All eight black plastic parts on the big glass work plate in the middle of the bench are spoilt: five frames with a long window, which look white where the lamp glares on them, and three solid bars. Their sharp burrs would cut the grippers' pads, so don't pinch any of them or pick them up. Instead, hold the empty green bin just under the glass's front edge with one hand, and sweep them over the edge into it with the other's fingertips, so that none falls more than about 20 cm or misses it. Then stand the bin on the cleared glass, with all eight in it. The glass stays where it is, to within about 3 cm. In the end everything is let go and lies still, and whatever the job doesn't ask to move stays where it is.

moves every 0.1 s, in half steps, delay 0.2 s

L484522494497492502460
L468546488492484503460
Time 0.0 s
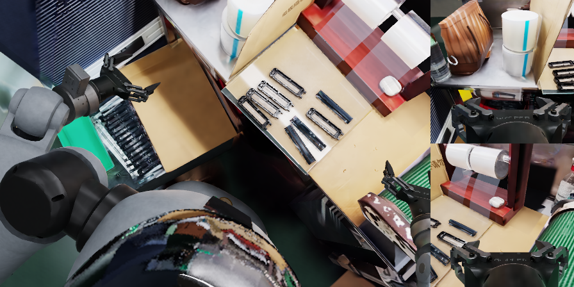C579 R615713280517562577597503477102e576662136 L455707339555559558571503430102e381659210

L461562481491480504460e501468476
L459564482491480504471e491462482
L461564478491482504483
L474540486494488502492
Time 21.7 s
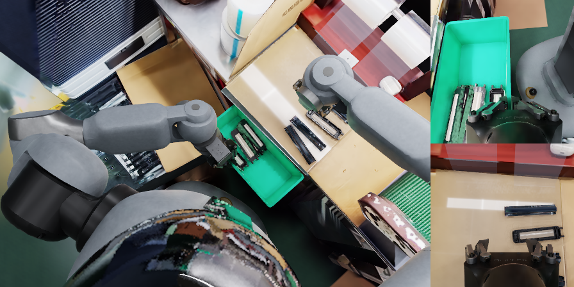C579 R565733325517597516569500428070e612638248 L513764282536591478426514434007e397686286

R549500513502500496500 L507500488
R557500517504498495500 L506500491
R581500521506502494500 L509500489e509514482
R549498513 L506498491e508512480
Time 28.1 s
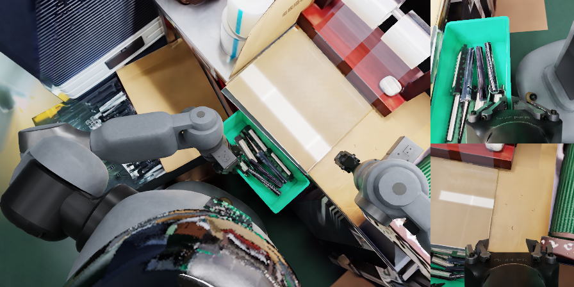C579 R581713276517596521577500437070e626621192 L516764279537590478426514434007e400691280

hold
L484496491
L468492481501498502494
L458458480501496502494
L464424486
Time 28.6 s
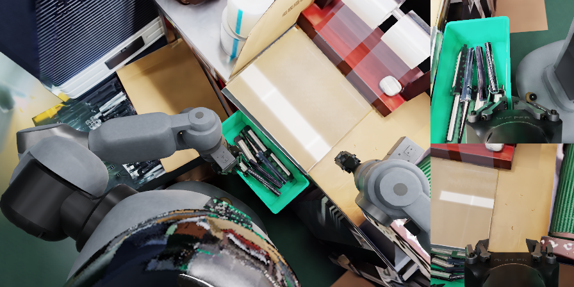C579 R581713276517596521577500437070e626621192 L515764278537590478427514434007e399690280

L481392501501498497494e472478504
L490380507499498496494e486484514
L519396533501494494494
L540416553501494497494
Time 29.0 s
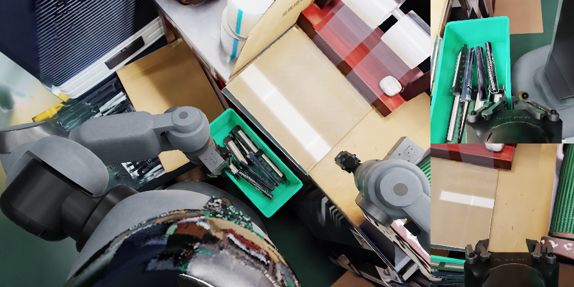C579 R581712276517596522577501437070e626621191 L508748275536591478428512432007e393686280

L554454560502494499494
L555486557502494499494
L550506551500494500494e550506551
L535506534e531494547
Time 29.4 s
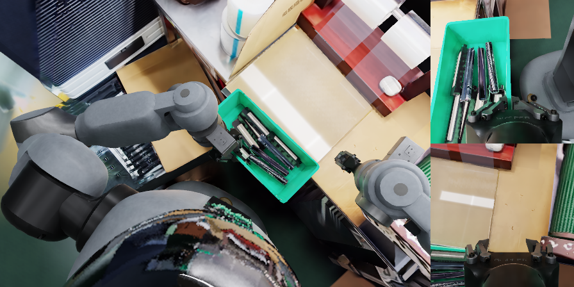C579 R581712276517596522577501437070e626621191 L514734284539590480431514429007e399687287

L534506540501496502494
L540506543499494503494
L553502554501492502494
L534504537e533492538
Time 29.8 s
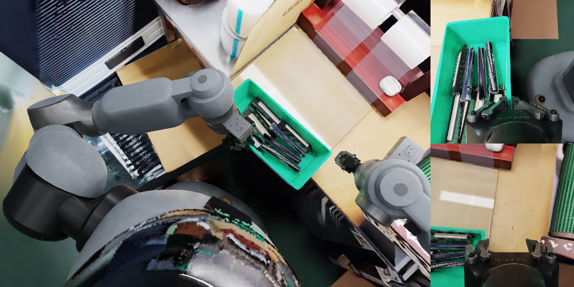C579 R581712276517596522577501437070e626621191 L523735292540590481433514427007e407688295

L534504537499496503494e531488539
L535506542499496503494
L540504546
L531506532500496500494
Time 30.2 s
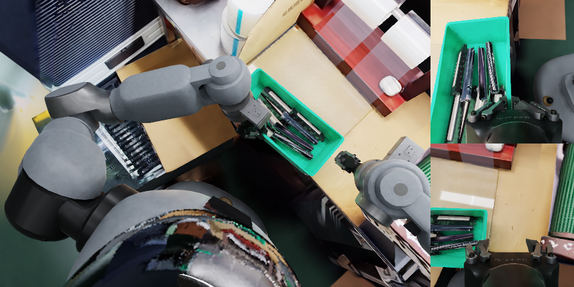C579 R581712276517596522577501437070e626621191 L533734301540590483436514425007e417688302

L521504520e515486526
L512514514499498503494e507486524
L504522517502496503494
L503524512
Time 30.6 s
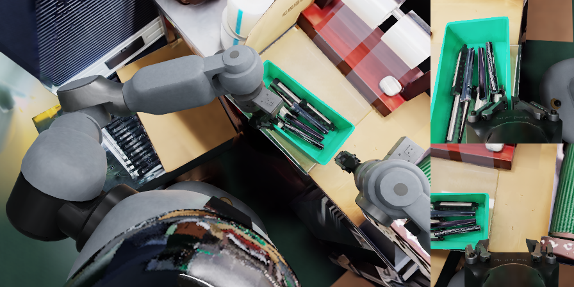C579 R581712276517596522577501437070e626621191 L539734306541590483437515423007e422688306

L505518504
L505516504
L503514505501498502494e504494509
L503514505e502492511
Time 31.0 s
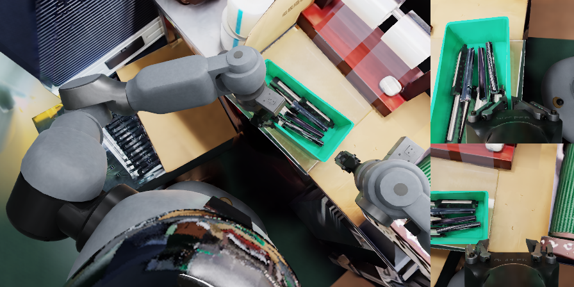C579 R581712276517596522577501437070e626621191 L540738308541590485439514422007e423687307

L500514507
L499514510501498502494
L499508506
L500504500
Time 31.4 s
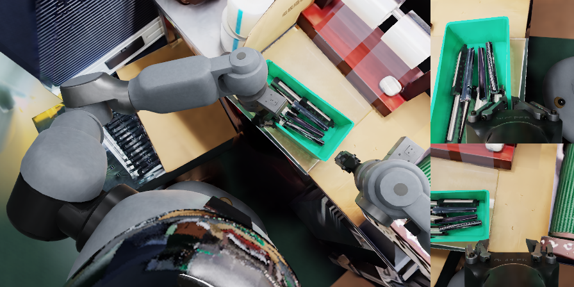C579 R581712276517596522577501437070e626621191 L541740309540590485439515422007e424687307

L498504501
L498504501
L498504501
L498504501
L498504501
L498504501
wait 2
L498504501499500503526
L498502501499500503526
L497502499498500501521
L499498498500500500507
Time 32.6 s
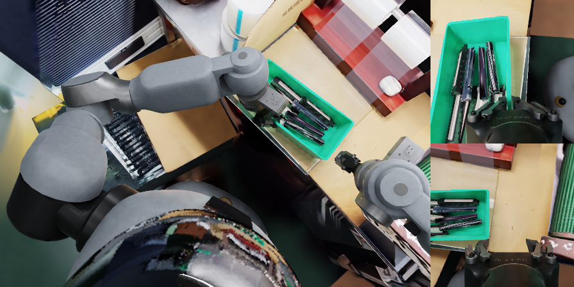C579 R581712276517596522577501437070e626621191 L541741310540591486439514422018e424687308

hold
hold
hold
hold
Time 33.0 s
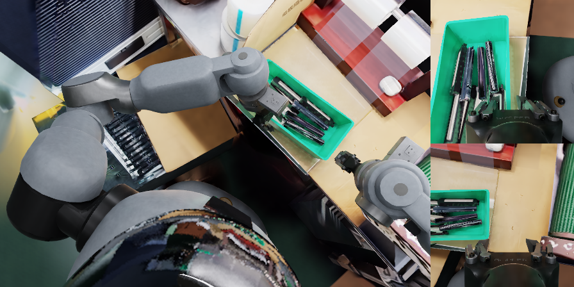C579 R581712276517596522577501437070e626621191 L541741309539591486439514422032e424687308

hold
L496478498499500498500
L493454497495502496500
L484426491494504492500
L476412485498504489500
L456412467500506486500
L441418448501508483500e413472488
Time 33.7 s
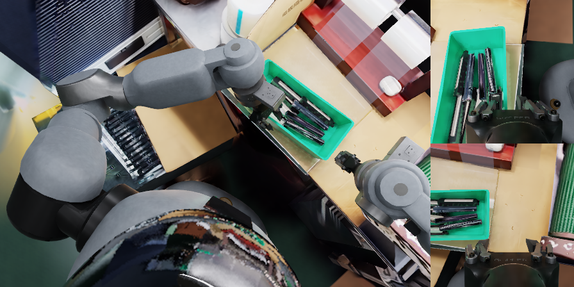C579 R581712276517596522577501437070e626621191 L538731308542589482438513422032e421685308

L458454466501506490500e436470502
L489480491
hold
hold
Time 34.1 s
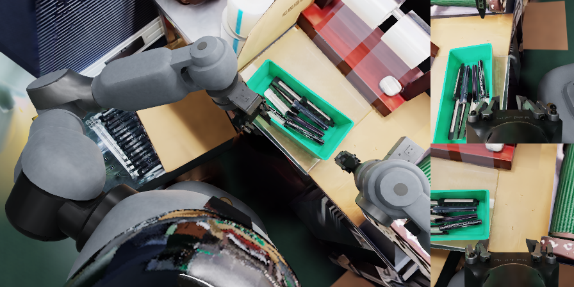C579 R581712276517596522577501437070e626621191 L530719301548586480437518425032e410682306

hold
hold
hold
hold
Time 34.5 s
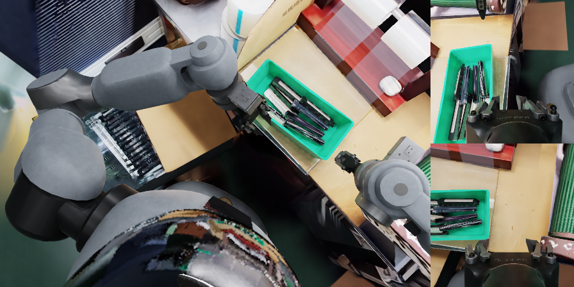C579 R581712276517596522577501437070e626621191 L530719301548585480437518425032e410682307

hold
hold
hold
hold
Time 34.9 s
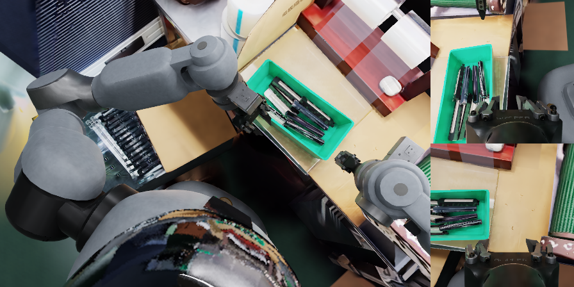C579 R581712276517596522577501437070e626621191 L530718301548585480437518425032e410682307

hold
hold
hold
hold
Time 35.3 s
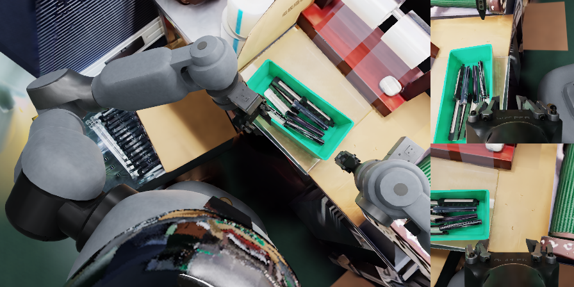C579 R581712276517596522577501437070e626621191 L530718301548585480437518425032e410682307

done
